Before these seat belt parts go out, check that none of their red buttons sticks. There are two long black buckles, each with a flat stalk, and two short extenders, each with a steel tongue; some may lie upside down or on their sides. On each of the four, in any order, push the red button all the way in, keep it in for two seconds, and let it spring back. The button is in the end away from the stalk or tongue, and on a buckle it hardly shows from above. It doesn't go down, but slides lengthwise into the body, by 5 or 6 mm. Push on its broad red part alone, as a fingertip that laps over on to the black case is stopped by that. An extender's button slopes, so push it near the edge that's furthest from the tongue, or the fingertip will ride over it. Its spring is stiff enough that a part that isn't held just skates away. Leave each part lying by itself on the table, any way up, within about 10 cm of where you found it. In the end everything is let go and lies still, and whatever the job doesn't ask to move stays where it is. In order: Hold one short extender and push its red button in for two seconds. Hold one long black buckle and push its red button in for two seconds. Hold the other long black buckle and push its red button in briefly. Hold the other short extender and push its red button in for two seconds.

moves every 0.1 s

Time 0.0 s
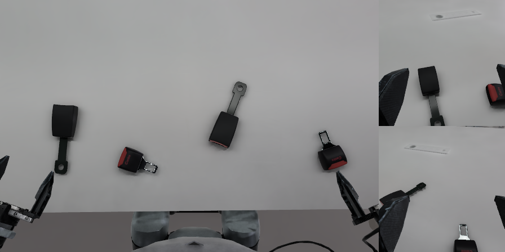C582 R571632253465527590593505535083e555639189 L428636253532528591595496468082e446644189

R499502502499499500500e502499501
R497506508495498501500e508497503
R495513515489496501500e516494506
R492522520482495501500e523490510
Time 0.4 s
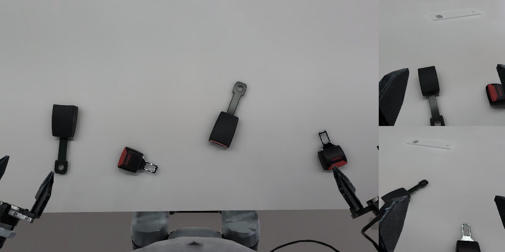C582 R570635256461534586592508539083e558638190 L428636253532528591595496468082e446644189

R491532521476495499500e527486513
R492542517471495495500e529483515
R496549509466497490500e529480517
R503552499464499485500e527477518
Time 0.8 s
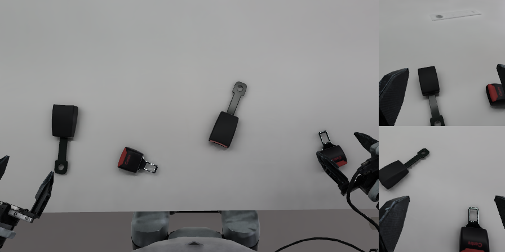C582 R568649262461564566590515540083e569631195 L428636253532528591595496468082e446644189

R512550489464502481500e524476517
R521544481467503478500e520477515
R526534478472504478500e515480513
R526524479479503480500e511484510
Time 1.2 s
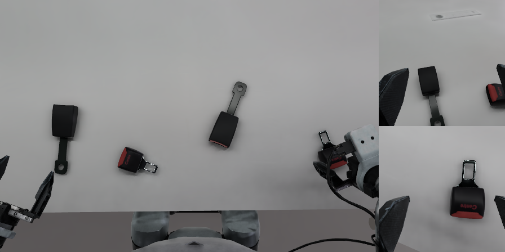C582 R573662257478590537593508535083e576624200 L428636253532528591595496468082e446644189

R520513486487503486500e506489506
R512504494495502492500e503495503
R507500500499502496500
R505497503
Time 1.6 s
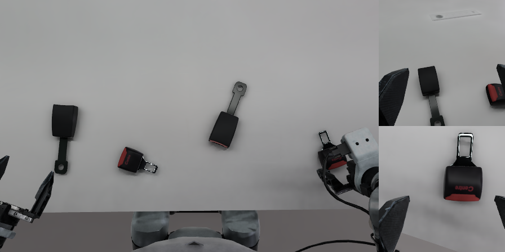C582 R576666252488596525594503533083e577621202 L428636253532528591595496468082e446644189

R505497503
R505496504
R505496504
R504497503
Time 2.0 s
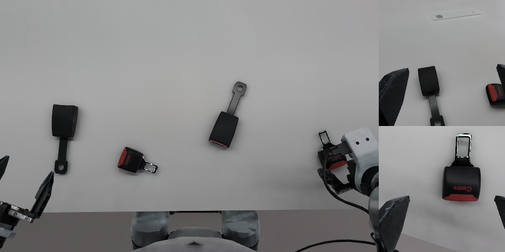C582 R577666253489596526594502533083e578621202 L428636253532528591595496468082e446644189

R503498502
R502498502
hold
hold
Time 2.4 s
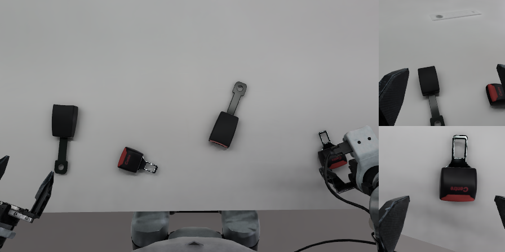C582 R577665253490596527595501532083e578621202 L428636253531528591595496468082e446644189

hold
hold
R503504501 L500500500500500500460
R506508503 L500500500500500500460
R506512504 L500500500500500500460
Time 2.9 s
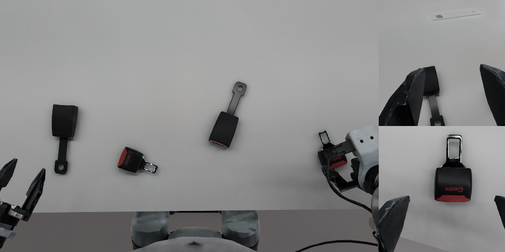C582 R579666254491596527595500531083e577622202 L428636253532528591595496468044e446644188

R504515503 L500500500500500500460e498493489
R502516502 L500500500500500500463e497491486
R500516501500500501500 L502498501501501500479
R498517501 L501497502
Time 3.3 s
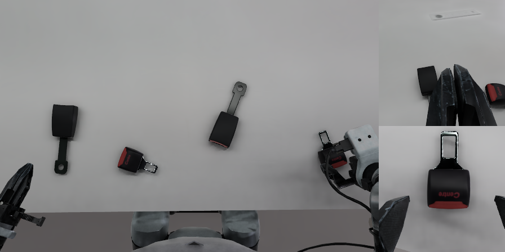C582 R580672255491596527595501531083e576624203 L428636253532528591595496468000e446642186

R498517501
R498516501 Le498492489
R497516501 Le498491488
R497514501
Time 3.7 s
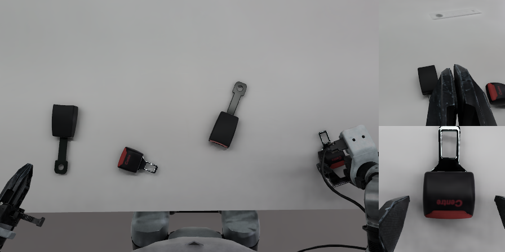C582 R581677255491596527595501530083e575626203 L428636253532528591595496468000e445640184

R497512500
R497508500
R497506500
R497504500500499501460
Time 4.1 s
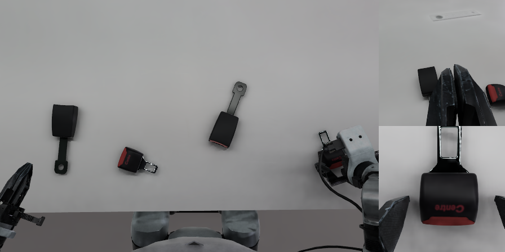C582 R581679255491596527595501530076e575627203 L428636253532528591595496468000e445640183

R496503500499499501460
R496502500499499501460
R497502499499499500460
R497501499500499500460
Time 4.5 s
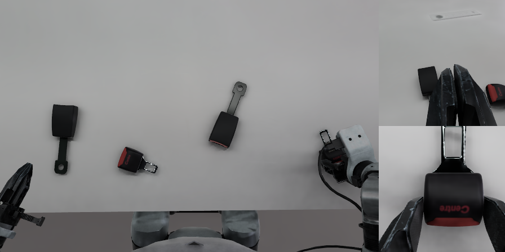C582 R580679256491596527595501531051e574627203 L428636253532528591595496468000e445640183

R497501499500499500460
R497496499
R498491499
R499487499 Le499496495
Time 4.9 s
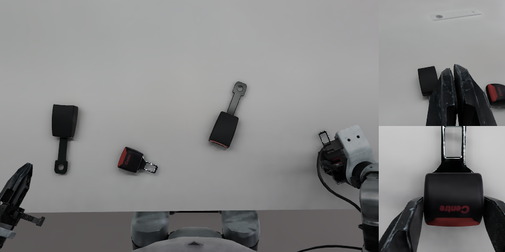C582 R580678255491596526595500531051e575627203 L428636253531528591595496468000e445640183

R500484502 Le499495494
R500483502
R500483502
R501483502
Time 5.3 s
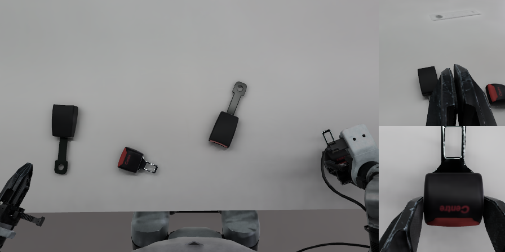C582 R580673255491596526595500532051e576624203 L428636253532528591595497468000e445639182

R500483501
R501488501
R500489502
R501489502
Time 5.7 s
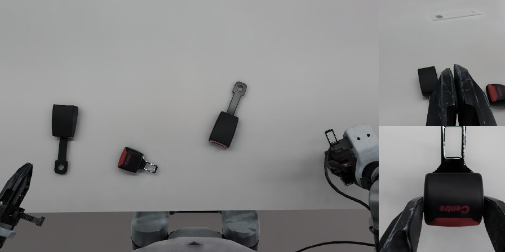C582 R580670255491596526595501531051e577623203 L428636253531528591595496468000e445639182

R501489502
R501491502
R500493502
R501492502
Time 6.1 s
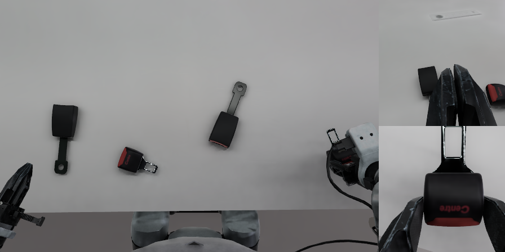C582 R580667255491596526595501531051e578622204 L428636253531528591595496468000e445639182

R501492502
R501491502
R500491502
R501493502
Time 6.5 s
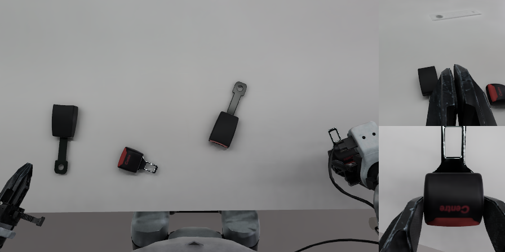C582 R580665255491596526595501532051e578621204 L428636253531528591595496468000e445639182

R501495501
R501497502
R501497502
R501497502
R501497502
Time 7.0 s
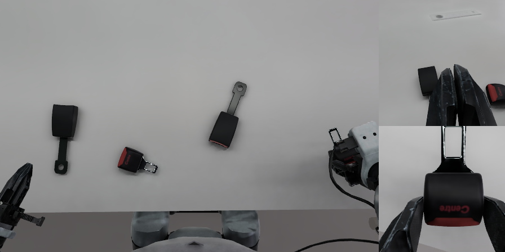C582 R580665255491596526595501531051e578620204 L428636253531528591595496468000e445639182

R501497502
R501498501
hold
hold
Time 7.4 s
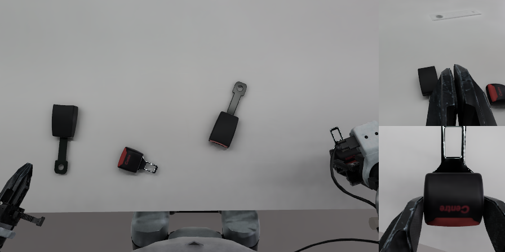C582 R580664255491596527595500531051e578620204 L428636253531528591595496468000e445639182

hold
R499501500e500500500
R496504500501499501490e499502499
R492507501502498502490e498504497
R486510502503496504490e497506495
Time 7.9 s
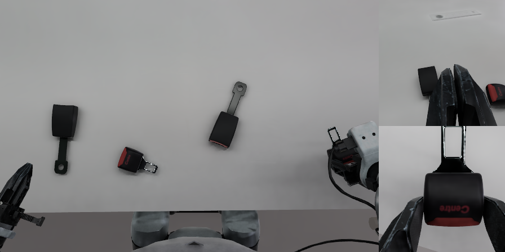C582 R579666256489595529595501532051e578621203 L428636253531528591595496468000e445639182

R480513502505496505490e495508493
R474515503507496507490e494510490
R469514504509497509490e492511488
R465511507511498510490e491511488
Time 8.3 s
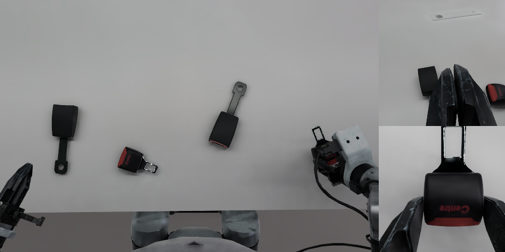C582 R571670257481591537593505535052e575624199 L428636253531528591595496468000e445639182

R462509508512501512490e490511486
R459504510514504514490e488512485
R459499511515508515490e487512484
R461494512516512517490e485511483
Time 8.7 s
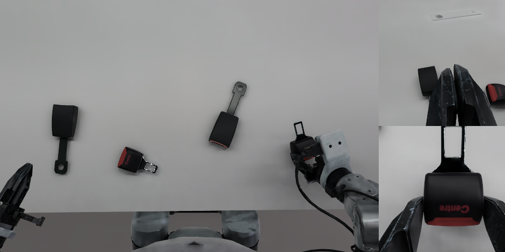C582 R559672261473580554595512529052e571628194 L428636253531528591595496468000e445639182

R465489513515516518490e484510482
R470486512514521520490e483509482
R476483510512524521490e482508482
R483483507509528522490e481507482
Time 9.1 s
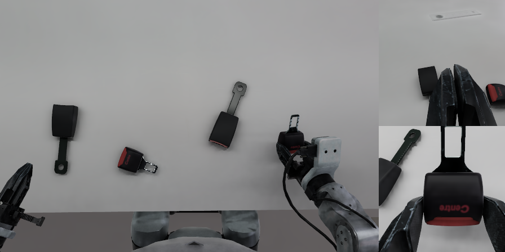C582 R552668265477564573596529505052e565631188 L428636253531528591595496468000e445639182

R490484504506530522490e480506483
R495487499502531522490e480505484
R499491495499531522490e480504485
R501496491496530523490e481503486
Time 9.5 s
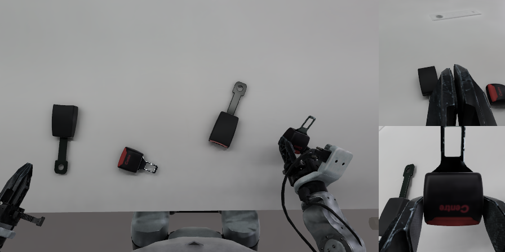C582 R553664264494559581582549471052e558633182 L428636253531528591595496468000e445639182

R501500487494528522490e482502487
R499503484492525521490e483501488
R497505484492522520490e484500490
R494505484492519518490e486500491
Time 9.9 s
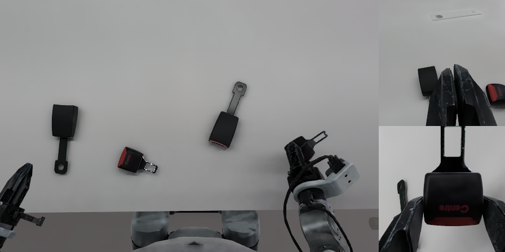C582 R556666259506565575556561443052e553633179 L428636253531528591595496468000e445639182

R493505486493515516490e488499493
R491504488495511513490e491499494
R491503492497506510490e493500496
R491501496498502506490e496500498
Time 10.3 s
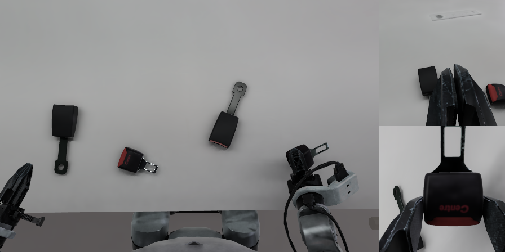C582 R556667256508570571541562433052e550633177 L428636253531528591595496468000e445639182

R491500498499500504490
R492499499
R492499500501499503490
R492499500501499503490
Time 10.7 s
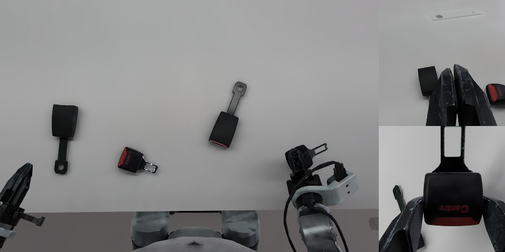C582 R556667255508571570539563433052e550633177 L428636253531528591595496468000e445639182

R493500499
R494500499
R496500500
R498500500
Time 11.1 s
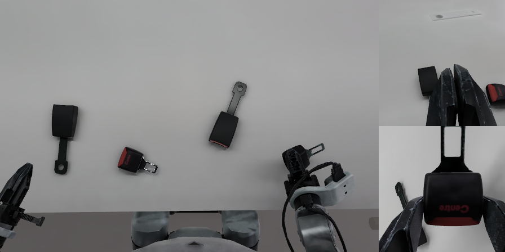C582 R554667255506571571539564433052e549633177 L428636253531528591595496468000e445639182

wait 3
L500501500e500500500
L501503502e500501501
L502505506500501498500e500502503
L504508510e500504505
